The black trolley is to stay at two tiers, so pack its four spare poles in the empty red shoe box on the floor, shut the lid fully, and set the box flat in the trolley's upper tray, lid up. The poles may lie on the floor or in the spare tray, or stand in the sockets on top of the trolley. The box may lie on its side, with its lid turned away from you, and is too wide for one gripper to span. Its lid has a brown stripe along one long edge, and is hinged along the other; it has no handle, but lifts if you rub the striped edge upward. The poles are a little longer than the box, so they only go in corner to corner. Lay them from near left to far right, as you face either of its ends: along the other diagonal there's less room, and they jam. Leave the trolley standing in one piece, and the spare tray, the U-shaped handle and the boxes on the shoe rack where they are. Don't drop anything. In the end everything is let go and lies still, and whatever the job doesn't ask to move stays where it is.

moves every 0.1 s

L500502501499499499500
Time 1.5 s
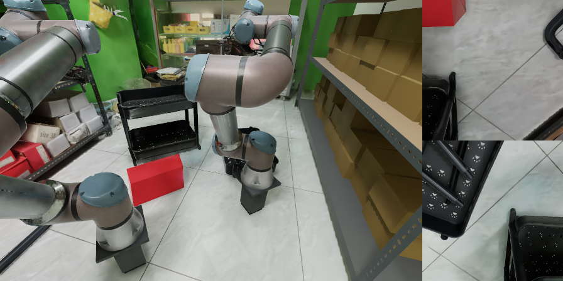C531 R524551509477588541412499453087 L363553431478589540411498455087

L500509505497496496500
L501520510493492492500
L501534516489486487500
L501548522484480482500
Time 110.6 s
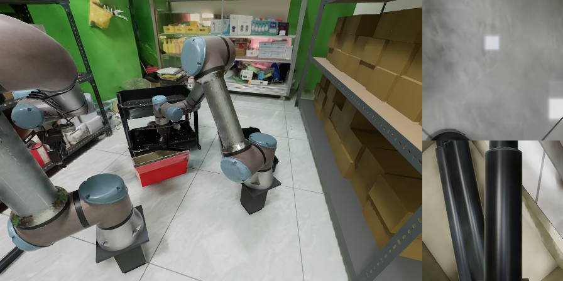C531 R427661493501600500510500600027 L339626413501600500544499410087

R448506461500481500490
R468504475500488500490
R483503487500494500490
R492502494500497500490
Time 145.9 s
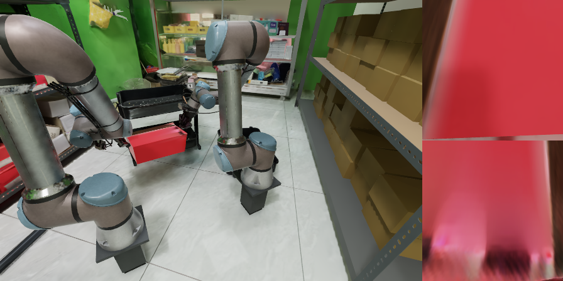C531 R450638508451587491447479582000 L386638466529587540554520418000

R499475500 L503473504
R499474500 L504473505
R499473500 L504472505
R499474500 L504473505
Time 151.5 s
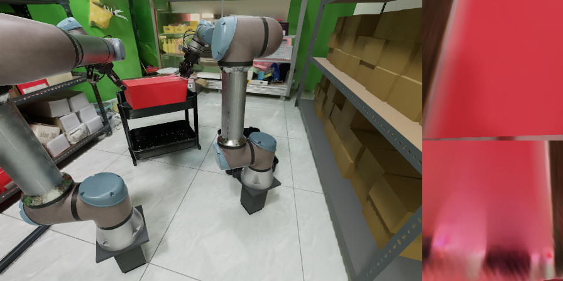C531 R454566529451587491447479582000 L390565487529587541554520418000

R491496521 L497495524
R491497521 L496496525
R491498520 L497497523
R491498520 L497497523
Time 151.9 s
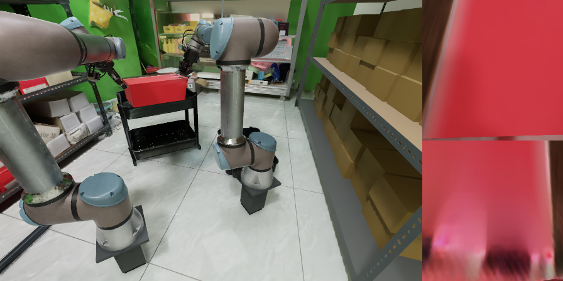C531 R453565534451587491447479582000 L389565492529587541554520418000

R491499520 L497498523
R491499521 L496498524
R490499521 L496498525
R491499520 L496498524
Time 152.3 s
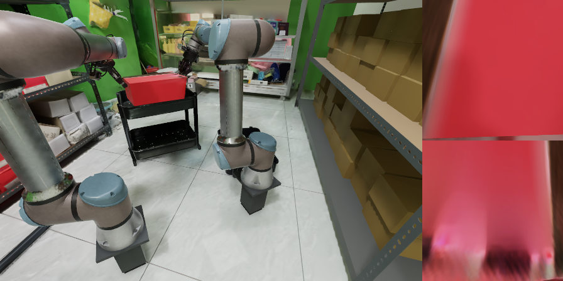C531 R452565540451587491447479582000 L387565498529587541554520418000

R491499520 L496498524
R490499521 L496498524
R490499521 L496498524
R490499522 L496498524
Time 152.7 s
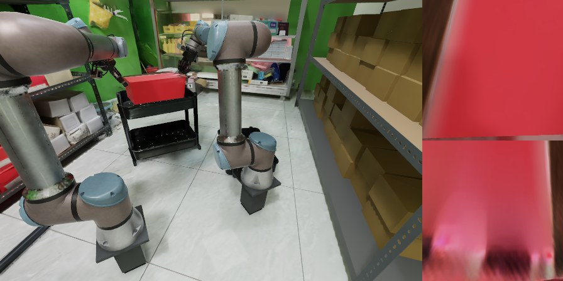C531 R450566544451587491447479582000 L386565503529587541554520418000

R490499520 L497498523
R490500520 L496498523
R490500520 L496498523
R490500520 L496498524
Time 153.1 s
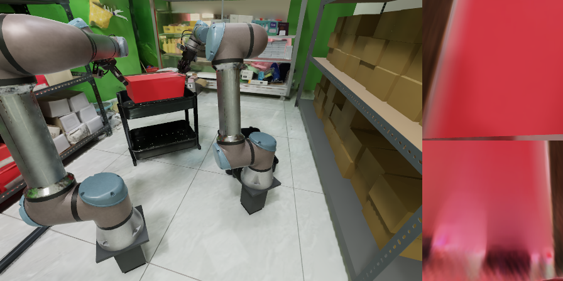C531 R449566551451587491447479582000 L384565509529587541554520418000

R490499521 L496499524
R491499520 L496499523
R490499520 L496499523
R490499520 L496498524
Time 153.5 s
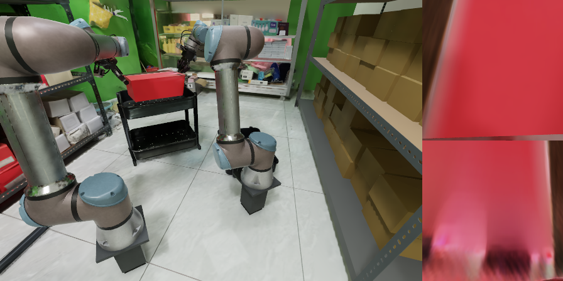C531 R447566556451587491447479582000 L383566513529587541554520418000

R490499521 L496498524
R490500521 L496498525
R490500520 L496498523
R490500520 L496498523
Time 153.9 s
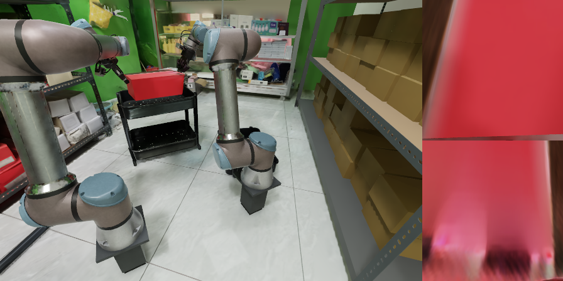C531 R446566562451587491447479582000 L381566520529587541554520418000

R490499520 L496499523
R490499520 L496499524
R490499521 L496499525
R490499520 L496499523
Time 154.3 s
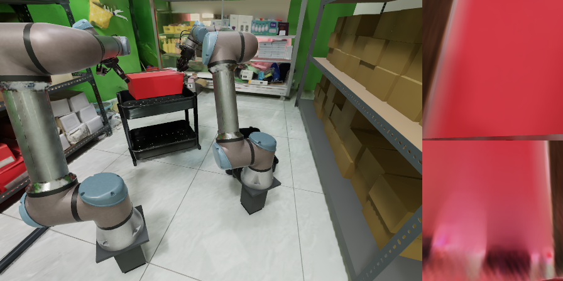C531 R444566567451587491447479582000 L380566525529587541554520418000

R490500520 L496499523
R490500520 L496499523
R490501520 L496499524
R490501521 L495500524
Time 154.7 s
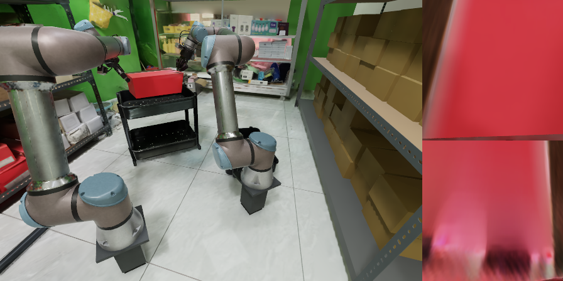C531 R443567573451587491447479582000 L378567531529587541554520418000

R490501520 L496500524
R490504519 L496503523
R490506518 L496505522
R490509518 L496507521
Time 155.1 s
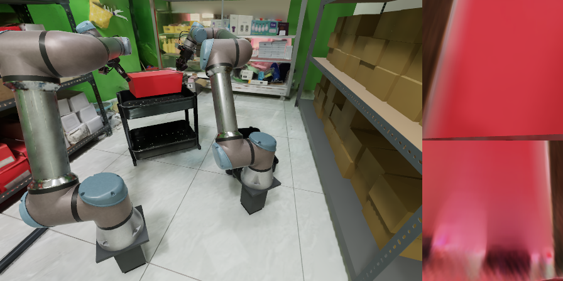C531 R442568578451587491447479582000 L377568536529587541554520418000

R490510518 L496509521
R491510517 L497509520
R491513514 L497512517
R492516511 L498515515
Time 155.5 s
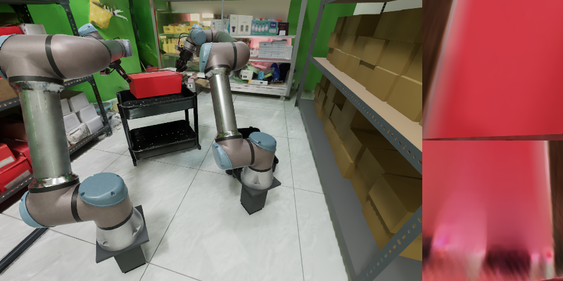C531 R440570582451587491447479582000 L376570540529587540554520418000

R493519509 L499517513
R493520507 L499519511
R494520506 L500519510
R494522503 L500520507
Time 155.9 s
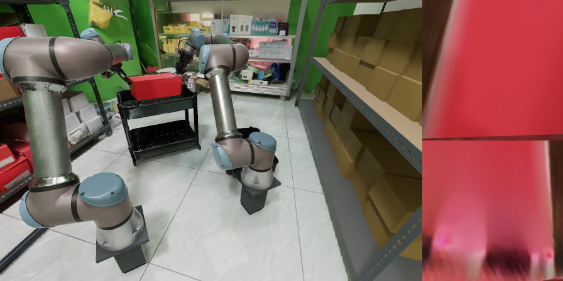C531 R440576585451587491447479582000 L375575543529587541554520418000

R495523502 L501521505
R495523500 L501522503
R495524499 L502523502
R496522498 L502521502
